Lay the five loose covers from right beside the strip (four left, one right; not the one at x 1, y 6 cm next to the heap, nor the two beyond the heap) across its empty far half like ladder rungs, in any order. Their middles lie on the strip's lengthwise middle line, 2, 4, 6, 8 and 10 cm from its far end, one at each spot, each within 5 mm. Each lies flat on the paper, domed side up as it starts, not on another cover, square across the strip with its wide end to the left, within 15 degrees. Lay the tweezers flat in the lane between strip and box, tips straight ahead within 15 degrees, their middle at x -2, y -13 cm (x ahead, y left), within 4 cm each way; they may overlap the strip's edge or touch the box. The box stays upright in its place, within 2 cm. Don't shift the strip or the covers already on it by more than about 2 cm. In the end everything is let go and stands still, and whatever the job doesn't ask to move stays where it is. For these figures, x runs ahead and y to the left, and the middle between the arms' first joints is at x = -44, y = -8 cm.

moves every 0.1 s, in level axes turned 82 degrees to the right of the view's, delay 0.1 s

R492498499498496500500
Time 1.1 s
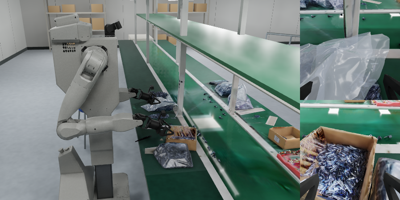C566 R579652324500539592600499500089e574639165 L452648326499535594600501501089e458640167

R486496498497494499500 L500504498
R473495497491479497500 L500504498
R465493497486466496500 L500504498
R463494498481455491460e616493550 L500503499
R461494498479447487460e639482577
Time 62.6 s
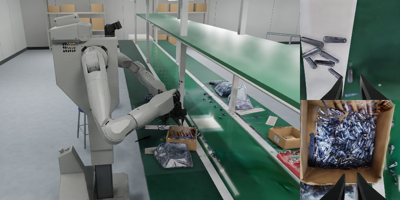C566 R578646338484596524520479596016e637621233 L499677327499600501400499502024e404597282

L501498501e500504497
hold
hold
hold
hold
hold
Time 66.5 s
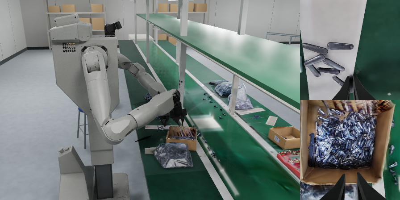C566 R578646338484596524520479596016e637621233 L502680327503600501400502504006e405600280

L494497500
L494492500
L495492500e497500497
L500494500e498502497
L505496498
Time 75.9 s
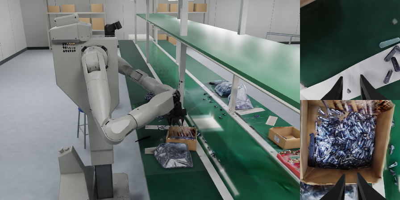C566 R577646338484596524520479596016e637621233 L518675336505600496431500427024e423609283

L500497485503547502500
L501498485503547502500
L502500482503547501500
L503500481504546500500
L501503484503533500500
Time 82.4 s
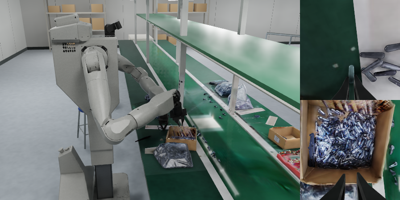C566 R577646338484596524520479596016e637621233 L520680322500600502405500530007e420606285

L498497498
L498491498
L498492499500499500506
L498494501
L496496503
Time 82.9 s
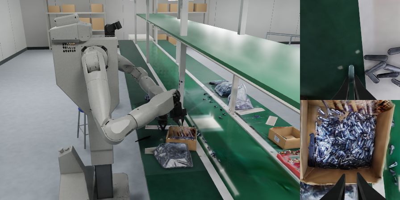C566 R577646338484596524520479596016e637621233 L521680320501600501405501530007e420606285

L496496503
L497496503
L497496503
L497498502
L498499501
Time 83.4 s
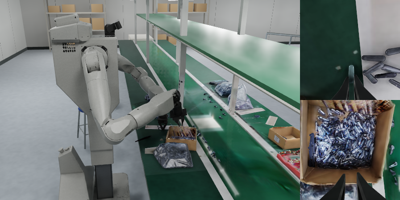C566 R577646338484596524520479596016e637621233 L520680320501600501405500530007e419606285

hold
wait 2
L498497504500496500500
L496494508500492500500
L493494514500478500500
L491496517500466500500
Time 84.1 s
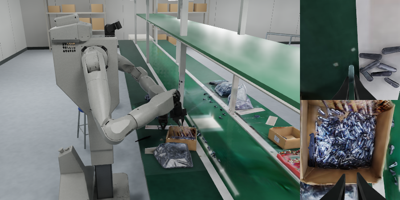C566 R577646338484596524520479596016e637621233 L519678322500600501402500520007e419606284

L491500517500459500500
L491505511499457501500
L492507508498457500500
L494506508498457499500
L494504511499457500500
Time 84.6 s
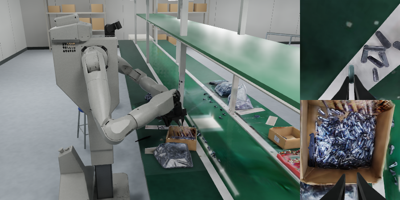C566 R577646338484596524520479596016e637621233 L514676331500600502414500448007e419610281

L495504511500457500500
L495504512500458500500
L494505512499459500500e506508495
L494506512499471500500e505506497
L495505512500482499500
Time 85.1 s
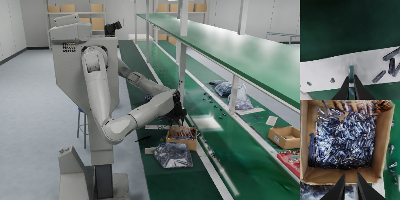C566 R577646338484596524520479596016e637621233 L510677337499600500472500404007e421615277

L499504508501492499500
L501507501
L502505499
L502503499
L502502499
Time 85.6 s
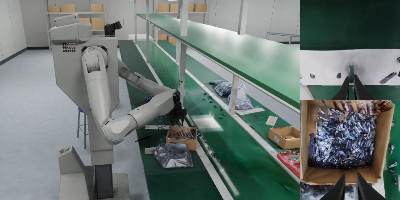C566 R577646338484596524520479596016e637621233 L509678341500600501484501401007e422616276

hold
hold
hold
hold
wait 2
L500500500500500500514
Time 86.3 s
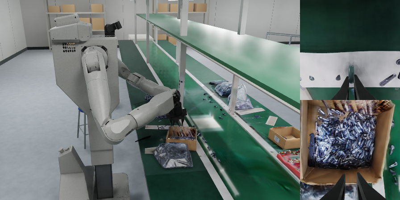C566 R577646338484596524520479596016e637621233 L510678340500600501483501401007e423617276

L500499500500500500509
L500495501500500500505
L500491500
L504486494
L509482486500501500500
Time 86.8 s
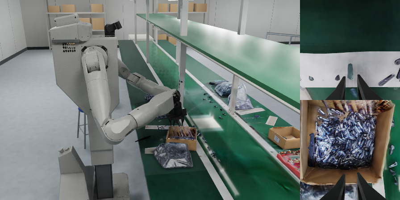C566 R577646338484596524520479596016e637621233 L510677340500600500483500401016e423616276

L519483472500509500517
L526486461500515500517
L533490450500523500511
L535491448500528500500
L538493446500531500500
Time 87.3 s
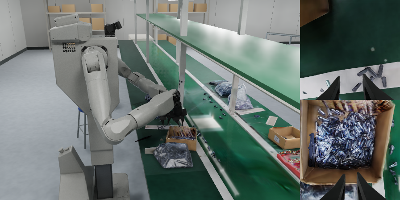C566 R577646338484596524520479596016e637621233 L521672322499600500461500408032e423615278

L539493448500532499500
L539494450501531499500
L538496450501529499500e523492518
L536498451500524499500e525492518
L534496458500520499500
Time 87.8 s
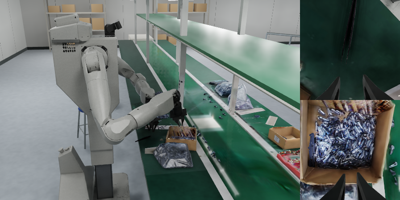C566 R577646338484596524520479596016e637621233 L537672297499600500422499437032e431615281

L527497474501511499500
L519501479501506499500
L508502488
L501501496
hold
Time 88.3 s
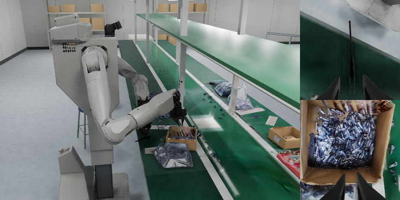C566 R577646338484596524520479596016e637621233 L549672283500600501411500454032e440616284

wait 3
L502505497500498500500
L504509492
L505513490500498500500
L505515490
L504512494
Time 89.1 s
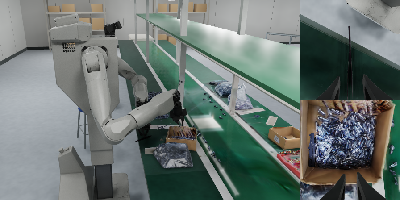C566 R577646338484596524520479596016e637621233 L549676281500600501413500451032e441617283

L502510498
L501507499
L501505499
L501503498499500500469
L502501499500500500469
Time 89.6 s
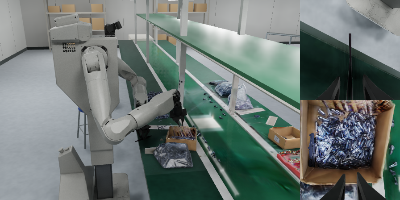C566 R577646338484596524520479596016e637621233 L549679280500600501413500450025e441619281

L502500499500501500482
L501500498
L501501498
hold
hold
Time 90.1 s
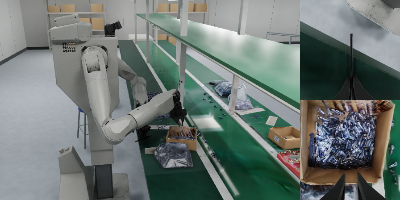C566 R577646338484596524520479596016e637621233 L550680280500600501413501451004e441619281

hold
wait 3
L496495505
L492491511500501500497
L482490524500507500497
L473490537500513500497
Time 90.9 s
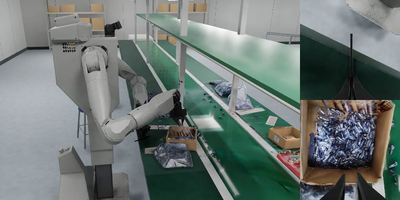C566 R577646338484596524520479596016e637621233 L550679280500600500412500453004e441619282

L465493551501519500497
L462496556502523500497
L461499554501522501497
L463499551501520501497e473483503
L470502540501513501497e480494496
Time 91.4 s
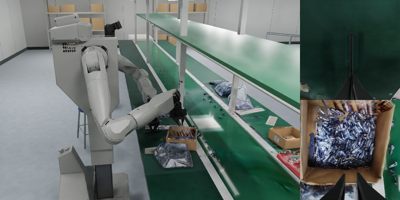C566 R577646338484596524520479596016e637621233 L534676303500600500400500491004e428607288

L476507528500506500497
L487509512
L495508504
L500506501
L501506499e502511492
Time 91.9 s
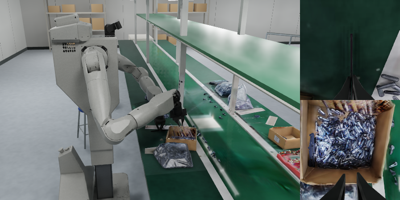C566 R577646338484596524520479596016e637621233 L526678313500600501400500499004e422605287

L500505500e501511491
L500505498
L500503498
L500502499
hold
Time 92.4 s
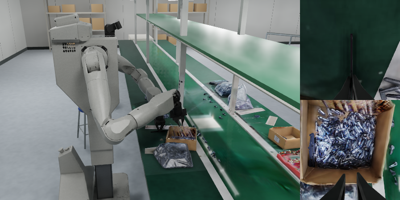C566 R577646338484596524520479596016e637621233 L526680313500600501400500500004e423608285

hold
L500501500500500500526
L500500500500500500526
L500497500500500500520
L499494501
L498485501
L496477500
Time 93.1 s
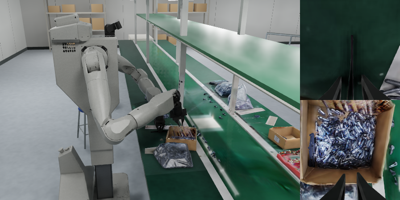C566 R577646338484596524520479596016e637621233 L526680312500600500400500501028e422607285

L485467499500500500540
L473459504501499500540
L456460504501499500540
L446465503501499500530
L438472500501499501518
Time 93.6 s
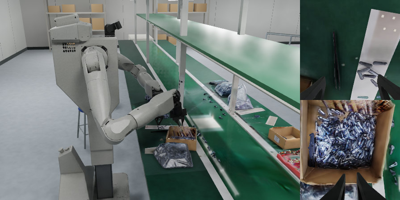C566 R577646338484596524520479596016e637621233 L516664311500600500400500501078e412601284

L436475500501499501507e444466478
L439480499e448467476
L442481501e452469474
L454486501
L466490500
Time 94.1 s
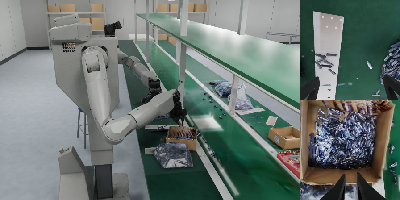C566 R577646338484596524520479596016e637621233 L492656310499600501400499501089e391589275

L485494500
L497496499
L501497499
L501497499
hold
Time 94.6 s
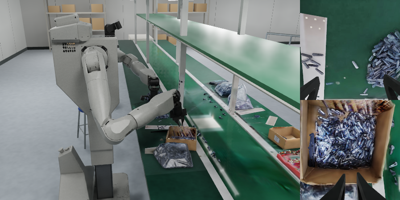C566 R577646338484596524520479596016e637621233 L483654310499600501400499500089e384585270

hold
hold
hold
hold
hold
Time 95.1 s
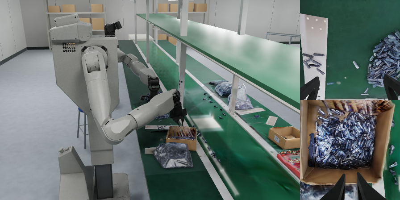C566 R577646338484596524520479596016e637621233 L483654310499600501400499500089e384585270

hold
hold
hold
hold
hold
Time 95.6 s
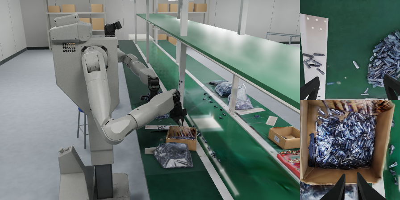C566 R577646338484596524520479596016e637621233 L483654310499600501400499500089e384585270

hold
hold
hold
hold
hold
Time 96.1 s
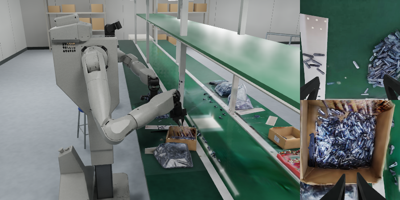C566 R577646338484596524520479596016e637621233 L483654310499600501400499500089e384585270

done
